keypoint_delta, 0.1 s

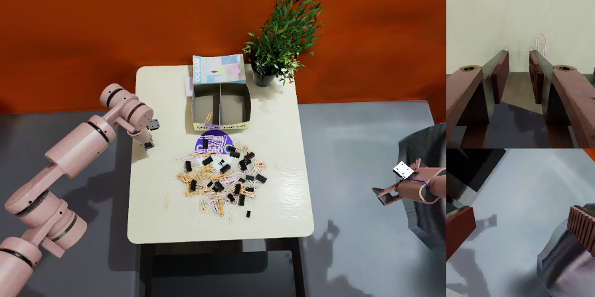R 455 815 203, -3 95 30, 76 -17 63, 81. L -215 925 354, 3 100 7, 37 6 -93, 20. Camera 943, 2 94 34, 100 -2 0

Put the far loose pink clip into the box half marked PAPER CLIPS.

R500500500 L500502499502500496499499504
